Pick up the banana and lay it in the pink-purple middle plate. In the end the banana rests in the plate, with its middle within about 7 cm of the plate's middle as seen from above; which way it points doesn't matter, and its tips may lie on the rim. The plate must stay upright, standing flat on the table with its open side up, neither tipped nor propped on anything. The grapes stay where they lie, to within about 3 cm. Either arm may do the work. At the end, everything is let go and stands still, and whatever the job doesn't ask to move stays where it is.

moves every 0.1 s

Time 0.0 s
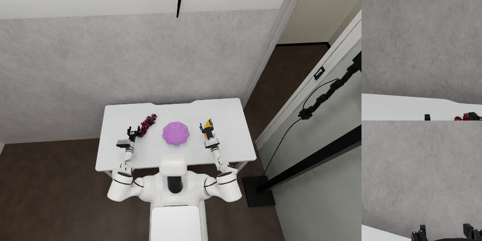C559 R544809430473495596594477525063e571768322 L409828430502511599599484500063e420773323

R501503497496501500500
R502506495493501500500
R507512489485503502500
R510519484479505501500
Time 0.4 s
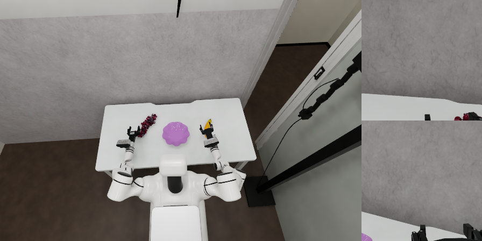C559 R545813428477511597595480525063e580766315 L409828430502511599599484500063e420773323

R507520479476505502500
R508522478474505502500
R500512483481503506500
R494513482483502507500e526480512
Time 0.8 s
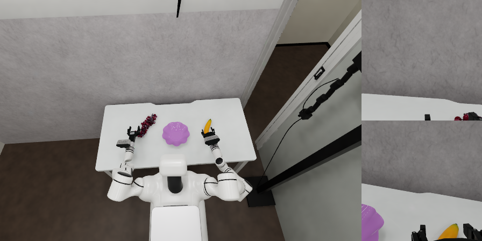C559 R548821421483538591596488523063e586765305 L409828430502511599599484500063e420773323

R498516481478503504500e541459541
R509520481474505500500e537449555
R513519481473505498500e525446560
R511513486477504498500
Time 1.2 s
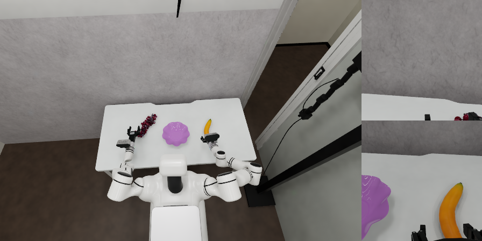C559 R549831411487568572598498519063e597749323 L409828430502511599599484500063e420773323

R509508492482503498500
R505505496488502499500
R503502500494501499500
R502501500
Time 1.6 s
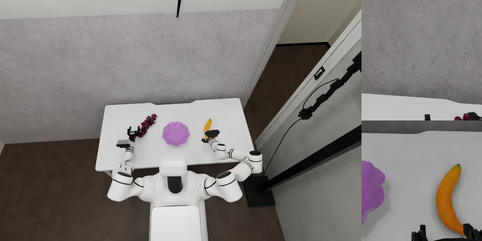C559 R551834409490579560599500517063e596739333 L409828430502511599599484500063e420773323

hold
hold
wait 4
R501503508
R502507515500501500500
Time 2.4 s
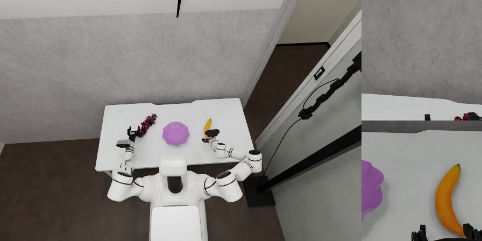C559 R551835411490579560599500516063e594739335 L409828430502511599599484500063e420773323

R504515529500502501500
R503522539500502501500
R501526539
R495529533
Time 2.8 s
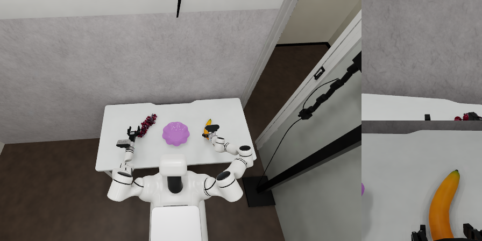C559 R554844425492579560599500514063e585742342 L409828430502511599599484500063e420773323

R493525522
R492517517
R494510509
R495505506
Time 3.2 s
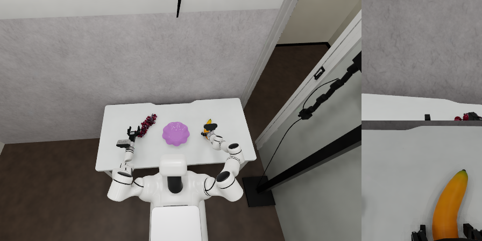C559 R552851430491579560599500514063e574746346 L409828430502511599599484500063e420773323

R497503503
R498502502
R499501501500500500460
R500501500500501500460
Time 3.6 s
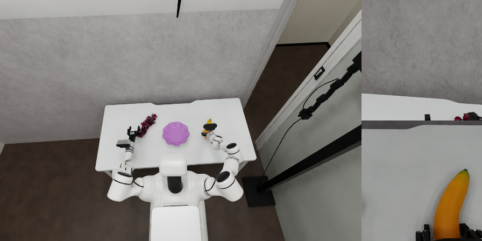C559 R552852431492579561599500514047e572746347 L409828430502511599599484500063e420773323

R499500501500500500460
R499501500499500500460
R500500500500500500460
R500500500500500500460
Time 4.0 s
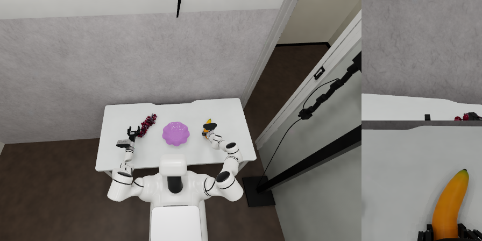C559 R552851431492579560599500514042e572746347 L409828430502511599599484500063e420773323

R500501498
hold
hold
hold
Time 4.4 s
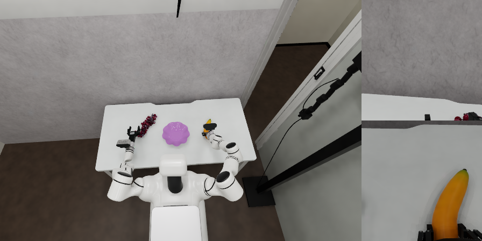C559 R552852431492580560599500514042e572745348 L409828430502511599599484500063e420773323

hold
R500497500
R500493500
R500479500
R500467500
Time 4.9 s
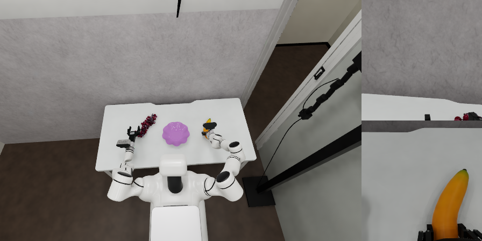C559 R550846430491580560599500514042e575742348 L409828430502511599599484500063e420773323

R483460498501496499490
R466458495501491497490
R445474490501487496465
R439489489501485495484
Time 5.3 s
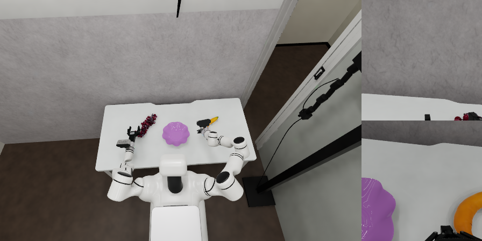C559 R536834427488579560596495526000e578734351 L409828430502511599599484500063e420773323

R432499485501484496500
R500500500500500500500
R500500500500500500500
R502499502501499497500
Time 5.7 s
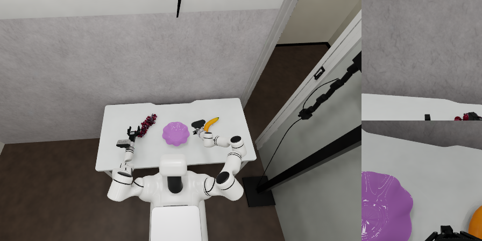C559 R528833426486579559594492533000e575734352 L409828430502511599599484500063e420773323

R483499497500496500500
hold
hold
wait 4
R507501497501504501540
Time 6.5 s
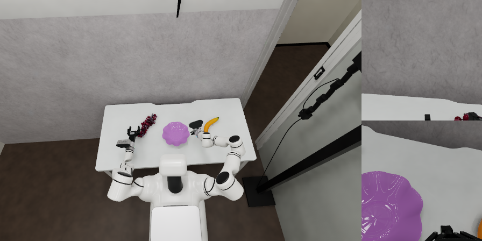C559 R526833426485579559594492534004e574735352 L409828430502511599599484500063e420773323

R513501493502508502540
R528503484504515503540
R539503479506521505535
R542505476505522505522
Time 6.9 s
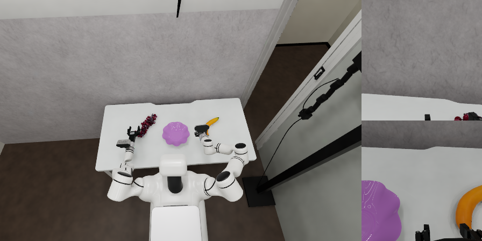C559 R539833421496574568599496510056e581743344 L409828430502511599599484500063e420773323

R538505477504520504510
R525503484503514503500
R515503489502508502500
R505500495501503501500
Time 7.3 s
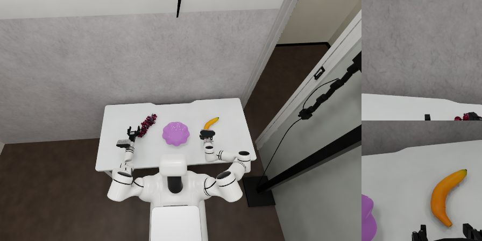C559 R549834415506571570600499492061e585749337 L409828430502511599599484500063e420773323

R501500498
hold
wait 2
R500504508
R501508514
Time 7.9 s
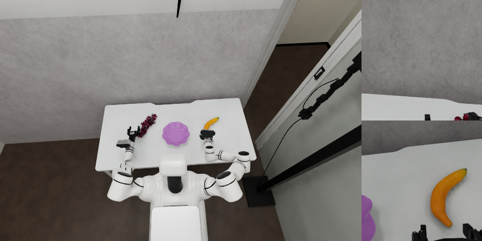C559 R549835417506571570600500492061e584750337 L409828430502511599599484500063e420773323

R503516527
R503523538
R503527539501499500500
R501529535
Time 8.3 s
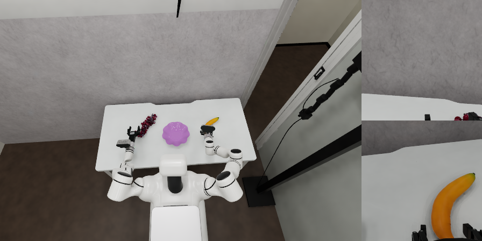C559 R551845431506570571600500492061e574752341 L409828430502511599599484500063e420773323

R500524524
R497517516
R496511508
R497506504
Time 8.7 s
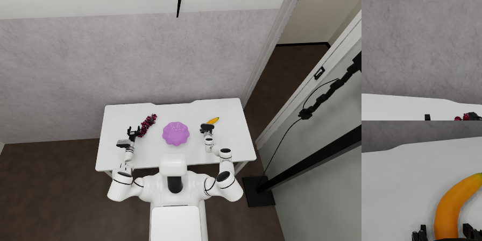C559 R551851438506570571600500493061e562755343 L409828430502511599599484500063e420773323

R498503502
R500502501
R500501501500500500460
R500501501500500500460
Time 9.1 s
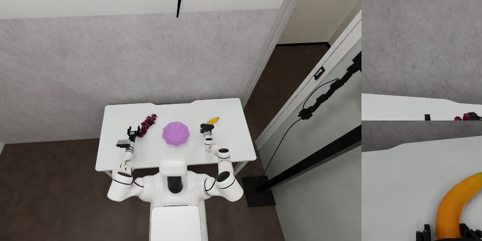C559 R551851438505570571600500493044e560756343 L409828430502511599599484500063e420773323

R500500500500500500460
R499500500499500500461
R500500500500500500462
R500500500500500501462
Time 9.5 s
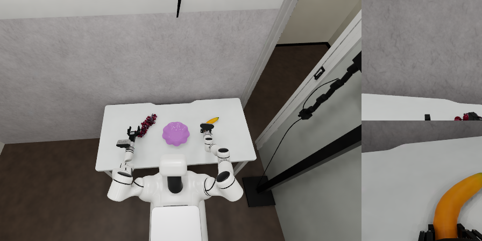C559 R551851438505571571600500493038e560755343 L409828430502511599599484500063e420773323

hold
hold
hold
hold
R500498499
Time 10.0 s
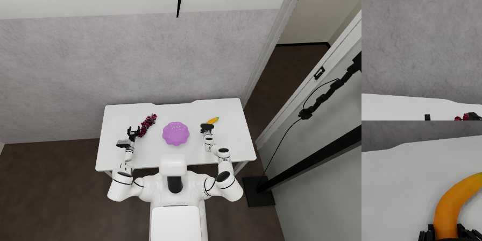C559 R550851438505571570600500493038e561755343 L409828430502511599599484500063e420773323

R500496499
R501491499
R501487498
R499476497
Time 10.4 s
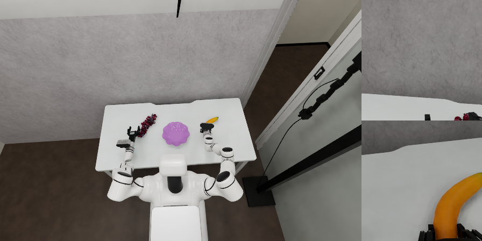C559 R549847437504571570600501493038e566753344 L409828430502511599599484500063e420773323

R498467495
R487461491501497499490
R478459488501494500490
R464471485500491501490
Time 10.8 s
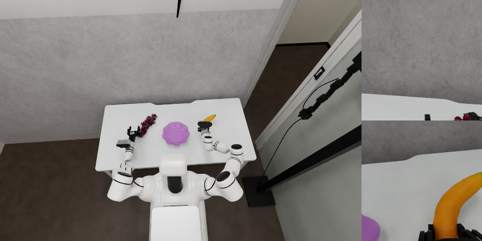C559 R541833432500571570600501499038e576746345 L409828430502511599599484500063e420773323

R458483485500490500490
R450493483500489500490
R447498482500489500490
R446500482500488501490
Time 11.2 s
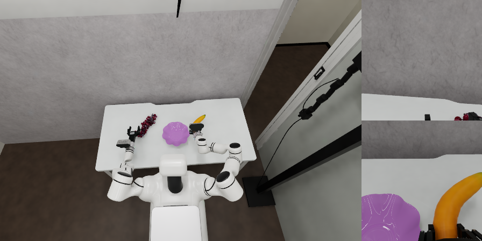C559 R522830425490571569599501514038e573745347 L409828430502511599599484500063e420773323

R446500482500488501490
R447499482500489501490e480500508
R446499482500488501490e477500508
R446499483500488501490
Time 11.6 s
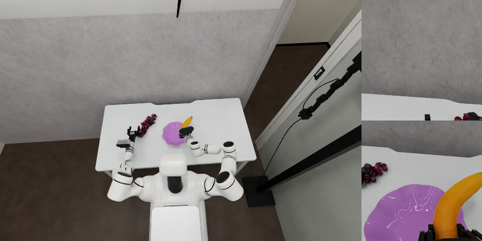C559 R501830417477571567595502530037e565746349 L409828430502511599599484500063e420773323

R448501483500489501490
R457503485500491500490
R465505488500493500490
R478507493500495500490
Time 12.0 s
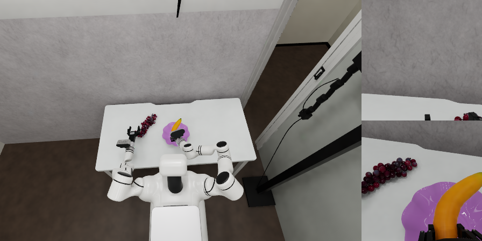C559 R485832411469571563591502541037e558747350 L409828430502511599599484500063e420773323

R488507496500497500490
R496504499
R498501500
hold
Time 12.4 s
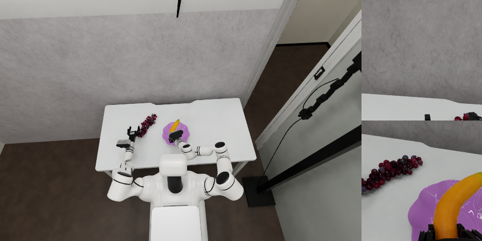C559 R483833411468571563590502543037e556749349 L409828430502511599599484500063e420773323

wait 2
R499507500500500501490
R498513498
R499520496499500501490
R498523497498500502490
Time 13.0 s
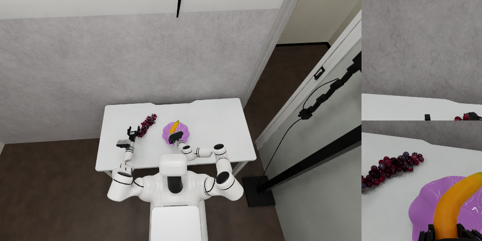C559 R482838410467571562590504543037e555752347 L409828430502511599599484500063e420773323

R500520498
R500514499
R500509499
R500506499
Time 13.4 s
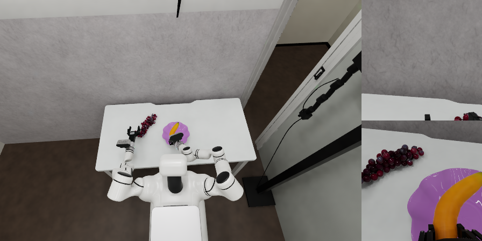C559 R482843410466571562590505543037e553754345 L409828430502511599599484500063e420773323

R500503499e497497502
Re497496503
R500499502
hold
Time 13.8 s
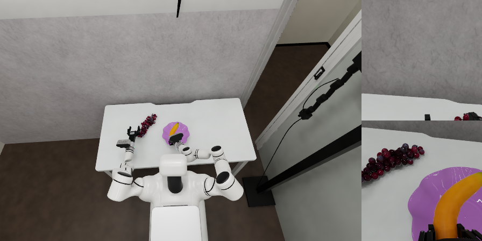C559 R482844410466571561590505543037e552754346 L409828430502511599599484500063e420773323

hold
R501499500500500500521
R501499500500500500521
R501498499500500500517
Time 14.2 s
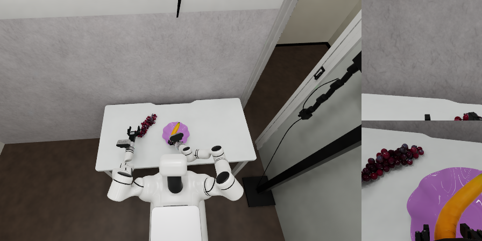C559 R483844410466571562590505543054e552753346 L409828430502511599599484500063e420773323

R500498499
R501494498500500500507
R502490496500500500506
R505480493
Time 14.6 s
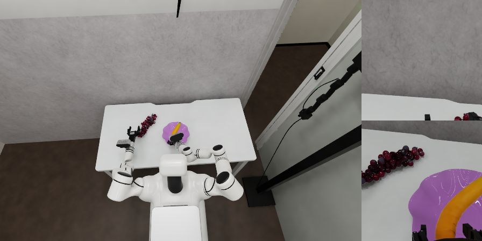C559 R483840408466571561590505543061e555751347 L409828430502511599599484500063e420773323

R507473491
R523464492e530473513
R538458493e543466511
R548464499
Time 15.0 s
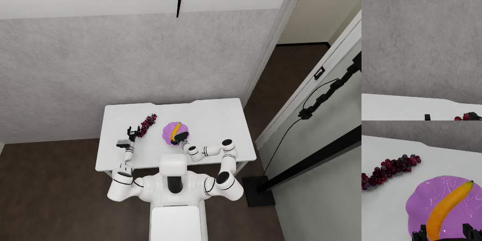C559 R492827404465571561590506544061e567742351 L409828430502511599599484500063e420773323

R549473501
R537484502
R525490502
R510496500
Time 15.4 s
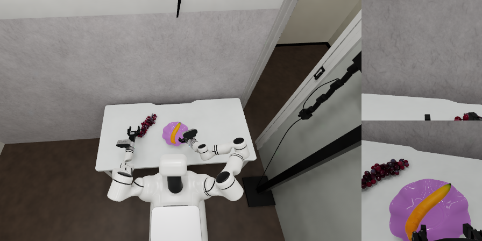C559 R505820405466571562590505543061e579735350 L409828430502511599599484500063e420773323

R504499499
hold
hold
hold
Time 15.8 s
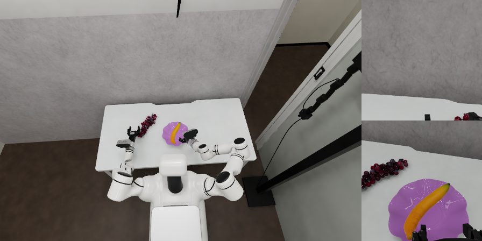C559 R505820405466571562590505543061e579734350 L409828430502511599599484500063e420773323

hold
hold
hold
hold
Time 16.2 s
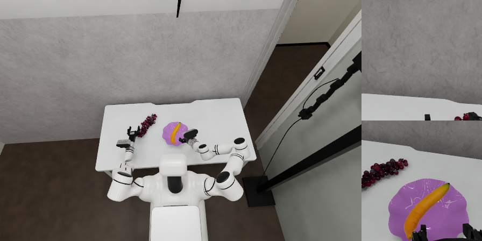C559 R505820405466571562590505543061e580734350 L409828430502511599599484500063e420773323

hold
hold
hold
hold
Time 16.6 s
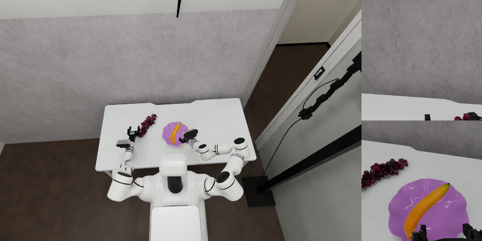C559 R505820405466571562590505543061e580734350 L409828430502511599599484500063e420773323

hold
hold
hold
hold
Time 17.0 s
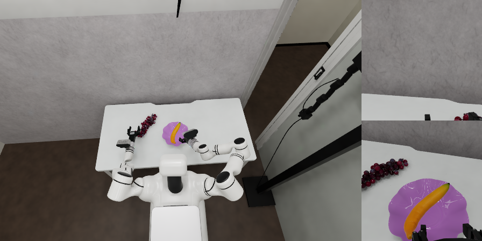C559 R505820405466571562590505543061e580734350 L409828430502511599599484500063e420773323

done
